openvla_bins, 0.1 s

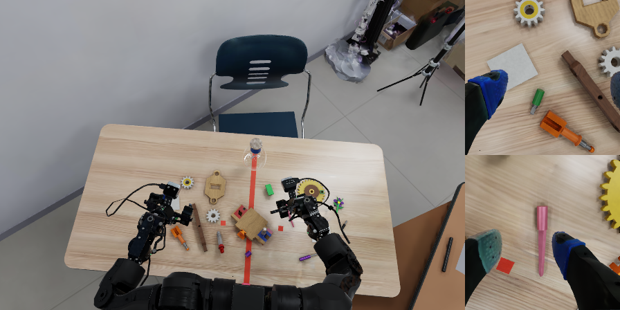R 200 184 1226, -13 13 98, 95 -25 16, 39. L -185 160 1140, 23 -19 95, 93 33 -16, 81. Camera 1249, 1 -44 -90

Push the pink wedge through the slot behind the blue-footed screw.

129 128 133 126 130 128 108 127 128 128 128 128 128 217
